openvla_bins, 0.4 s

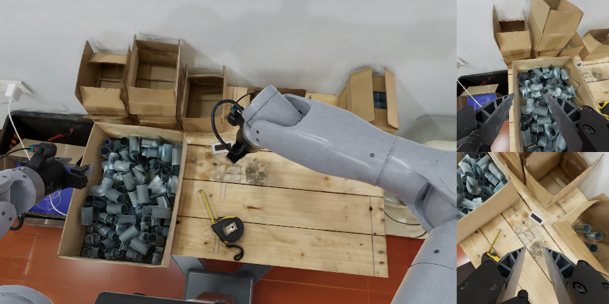R 36 -14 824, -17 18 97, 68 -69 25, 27. L -344 32 762, 18 -23 96, 97 22 -13, 56. Camera 942, 0 -35 -94

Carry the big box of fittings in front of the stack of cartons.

98 151 121 129 142 169 92 119 140 137 113 124 124 174
